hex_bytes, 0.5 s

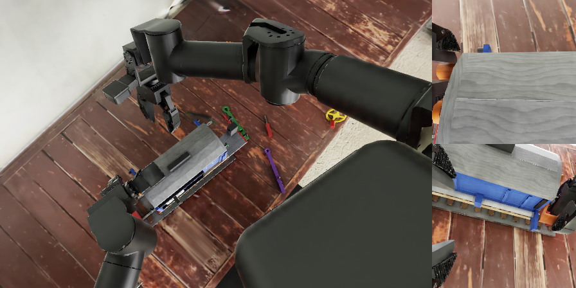R -162 800 277, 4 87 -49, -77 34 54, 70. L -277 857 98, -21 94 26, 60 33 -73, 22. Camera 953, 0 96 27, 100 0 0

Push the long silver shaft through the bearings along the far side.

8008008008008008002628277FD8008027F77FCFFF
